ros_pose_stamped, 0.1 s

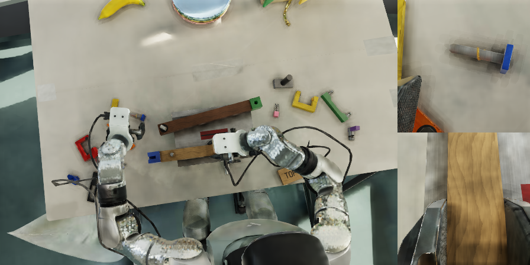R 241 56 85, -3 76 -65, 100 3 -2, 30. L 349 284 47, 62 -13 -78, -19 -98 1, 67. Camera 176 101 833, 16 -2 -99, -10 -99 0
right_pose: {position: {x: 0.2409, y: 0.0559, z: 0.0848}, orientation: {x: -0.636, y: -0.649, z: -0.287, w: 0.305}}
right_gripper: {position: 0.0299}
left_pose: {position: {x: 0.3492, y: 0.2839, z: 0.0474}, orientation: {x: 0.939, y: -0.089, z: 0.332, w: 0.037}}
left_gripper: {position: 0.0665}

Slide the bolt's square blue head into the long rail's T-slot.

right_pose: {position: {x: 0.2418, y: 0.0578, z: 0.0894}, orientation: {x: -0.631, y: -0.649, z: -0.293, w: 0.306}}
right_gripper: {position: 0.0000}
left_pose: {position: {x: 0.3490, y: 0.2838, z: 0.0473}, orientation: {x: 0.939, y: -0.089, z: 0.331, w: 0.037}}
left_gripper: {position: 0.0663}
